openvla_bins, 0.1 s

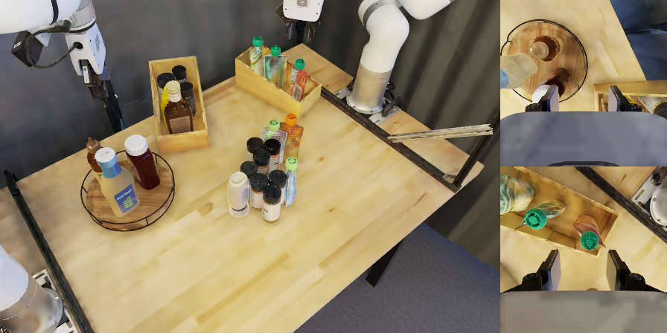R 140 -369 1130, 0 63 78, 96 21 -17, 49. L -341 -185 919, 0 63 78, -12 -77 62, 56. Camera 890, 0 -63 -78

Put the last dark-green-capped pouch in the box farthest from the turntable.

128 128 128 128 128 128 143 128 128 128 128 128 128 162
